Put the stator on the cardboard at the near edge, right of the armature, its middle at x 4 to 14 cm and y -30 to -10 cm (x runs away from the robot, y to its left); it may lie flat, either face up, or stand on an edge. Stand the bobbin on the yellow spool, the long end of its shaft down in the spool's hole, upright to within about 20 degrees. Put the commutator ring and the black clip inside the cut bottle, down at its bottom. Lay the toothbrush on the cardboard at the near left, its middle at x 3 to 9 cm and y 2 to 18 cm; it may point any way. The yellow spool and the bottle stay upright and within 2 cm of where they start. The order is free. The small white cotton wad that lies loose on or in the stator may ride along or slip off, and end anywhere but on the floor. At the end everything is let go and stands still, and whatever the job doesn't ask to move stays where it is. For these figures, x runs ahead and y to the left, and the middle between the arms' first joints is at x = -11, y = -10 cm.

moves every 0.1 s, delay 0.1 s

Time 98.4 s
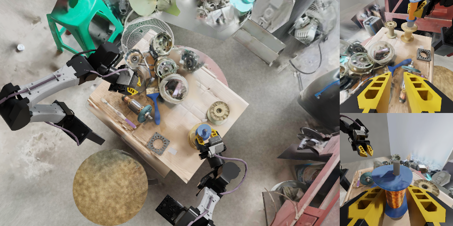C578 R533791294465509593594502535032 L472790333577558473468499405022

R499511498
R499511498
R499511498
R500511498
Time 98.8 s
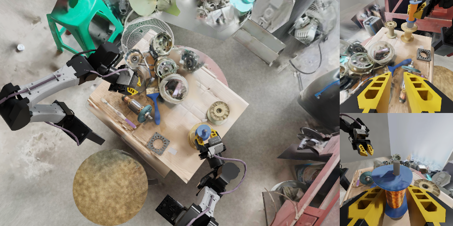C578 R532791294464508593593500536032 L472790333577558473468499405022

R500511498497501501490
R500511498497501501490
R500510498497501502490
R500510498497501502490
R500510498497501502490
R500510498497501502490
R500510498497501502490
R500510499497501502490
R500510499497501501490
